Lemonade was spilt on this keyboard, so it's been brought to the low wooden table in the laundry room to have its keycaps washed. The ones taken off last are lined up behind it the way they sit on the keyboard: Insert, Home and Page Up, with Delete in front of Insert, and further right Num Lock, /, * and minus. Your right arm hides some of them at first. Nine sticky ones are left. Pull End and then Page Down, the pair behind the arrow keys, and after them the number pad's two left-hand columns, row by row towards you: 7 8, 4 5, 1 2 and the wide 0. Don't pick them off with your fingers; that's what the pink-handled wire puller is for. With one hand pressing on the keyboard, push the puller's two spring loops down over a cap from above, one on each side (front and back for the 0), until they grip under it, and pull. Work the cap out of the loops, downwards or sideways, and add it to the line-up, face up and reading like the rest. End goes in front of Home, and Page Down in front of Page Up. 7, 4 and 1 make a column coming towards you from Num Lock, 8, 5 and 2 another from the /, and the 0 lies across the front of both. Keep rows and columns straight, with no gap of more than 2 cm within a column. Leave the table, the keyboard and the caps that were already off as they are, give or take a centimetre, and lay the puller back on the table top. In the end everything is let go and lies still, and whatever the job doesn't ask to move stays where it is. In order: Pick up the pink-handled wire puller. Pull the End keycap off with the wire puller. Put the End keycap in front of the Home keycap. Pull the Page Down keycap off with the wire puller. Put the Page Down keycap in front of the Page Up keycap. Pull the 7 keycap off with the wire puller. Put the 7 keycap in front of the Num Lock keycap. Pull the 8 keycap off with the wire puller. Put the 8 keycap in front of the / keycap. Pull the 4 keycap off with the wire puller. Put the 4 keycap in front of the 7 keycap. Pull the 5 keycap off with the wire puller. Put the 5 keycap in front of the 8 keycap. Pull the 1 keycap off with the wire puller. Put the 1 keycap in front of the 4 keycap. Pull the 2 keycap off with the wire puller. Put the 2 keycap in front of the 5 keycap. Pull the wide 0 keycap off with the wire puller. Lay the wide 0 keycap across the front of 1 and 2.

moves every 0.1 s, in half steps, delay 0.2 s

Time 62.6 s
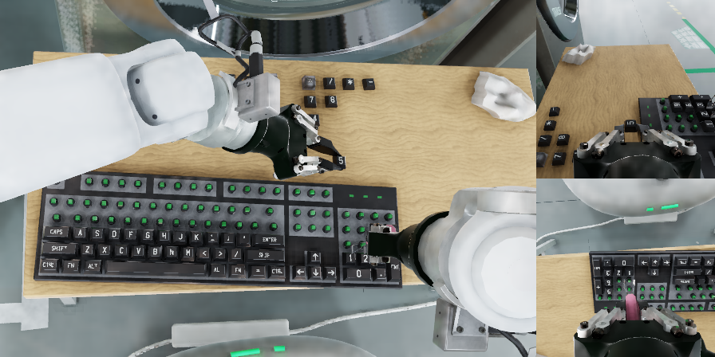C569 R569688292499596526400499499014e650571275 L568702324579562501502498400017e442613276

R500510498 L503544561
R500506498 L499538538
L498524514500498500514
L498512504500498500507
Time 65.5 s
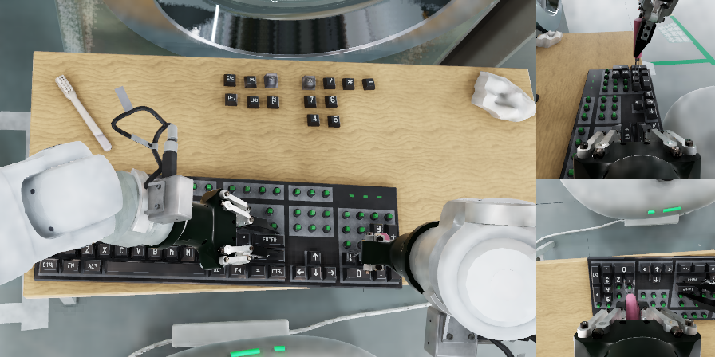C569 R569692291499597526400499499014e648572278 L547705294579561501501500400023e421614249

R502516498 L497508494
R502516500 L497508494
R500516500 L497508494
R500512502 L497508494
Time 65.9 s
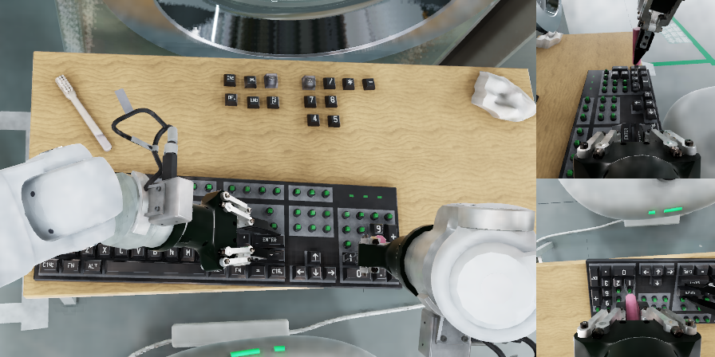C569 R569695291499596526400499499014e646573280 L547705294579561501501500400023e420614248

R498506504 L497508494
R498496504 L497508494
R498490504 L497508494
R498488504 L497508494
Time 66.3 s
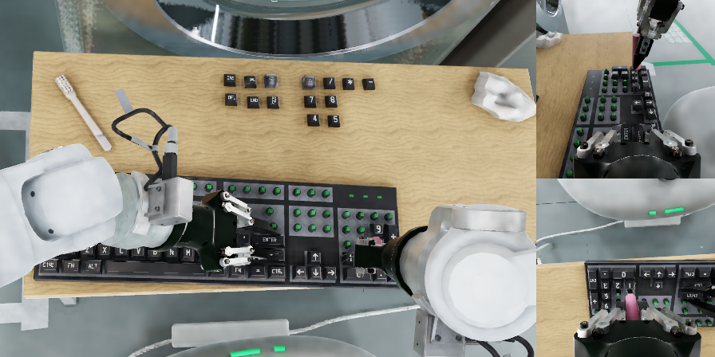C569 R569697291499597526400499499014e645574281 L547705294579561501501500400023e420614248

R500488504 L497508494
R497486506 L517486490
R495482507 L536464488
R493476505 L577462483500504500510
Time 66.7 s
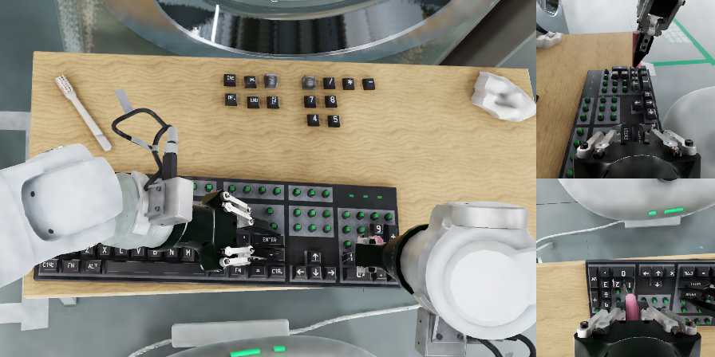C569 R568695291499597526400500499014e645573280 L547705294579561501502499400023e421613250

R491472505 L600472488502504500510
R489472505 L595490483500504500507
R488472503e506500497 L580496490
R492478499e506502497 L543500495
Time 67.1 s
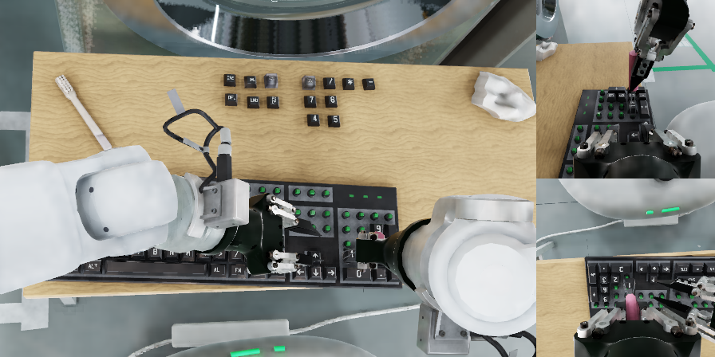C569 R567691291499597526400500499014e646572279 L561700291579562500501499400031e426612258

R494486497 L517498496
R500494498
R500496500
hold
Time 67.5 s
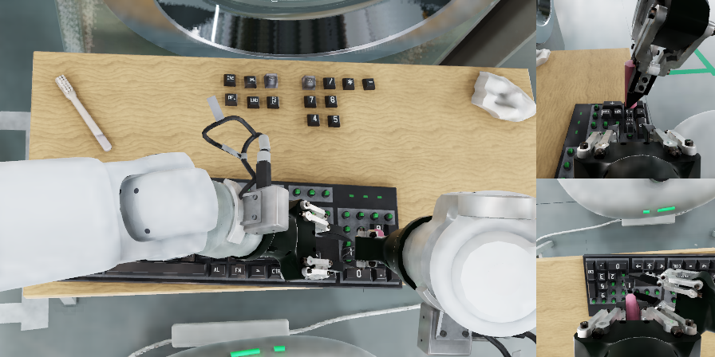C569 R566688291499597526400499499014e647572278 L569700290579561500501498400032e431612265

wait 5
L500500500500500500476
L500500500500500500476
L500502500500500500484
L500502500500500500493
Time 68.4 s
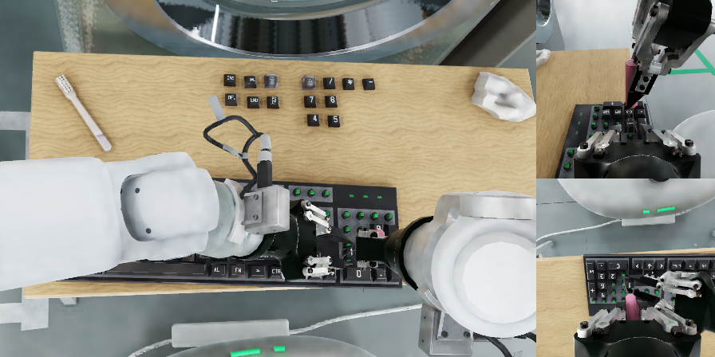C569 R566688291499597526400499499014e647572278 L569700290579562500500499400021e431612265

R500494500 L498506500500500500493
R500488500 L498510500500500500493
R500480502 L496514501
R498474504 L494518501
